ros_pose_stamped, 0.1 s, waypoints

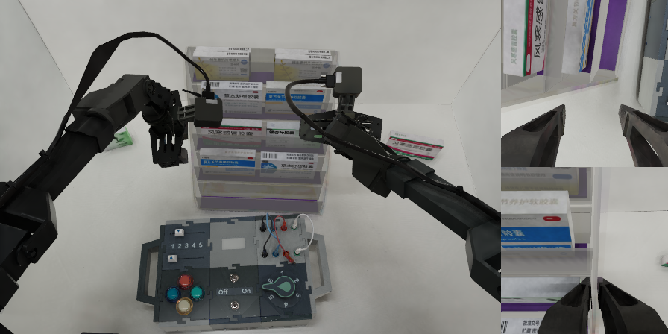R 486 -148 227, 70 -1 -71, -1 -100 1, 4. L 419 161 221, 11 -18 -98, -99 -7 -10, 48. Camera 14 7 862, 49 2 -87, 3 -100 0
right_pose: {position: {x: 0.4864, y: -0.1479, z: 0.2267}, orientation: {x: 0.925, y: -0.002, z: 0.380, w: 0.005}}
right_gripper: {position: 0.0039}
left_pose: {position: {x: 0.4189, y: 0.1608, z: 0.2211}, orientation: {x: 0.725, y: -0.681, z: 0.101, w: 0.028}}
left_gripper: {position: 0.0481}

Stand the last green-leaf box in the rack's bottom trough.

right_pose: {position: {x: 0.4838, y: -0.1493, z: 0.2213}, orientation: {x: 0.928, y: -0.005, z: 0.372, w: 0.007}}
right_gripper: {position: 0.0007}
left_pose: {position: {x: 0.4405, y: 0.2093, z: 0.2151}, orientation: {x: 0.743, y: -0.664, z: 0.081, w: 0.022}}
left_gripper: {position: 0.0485}
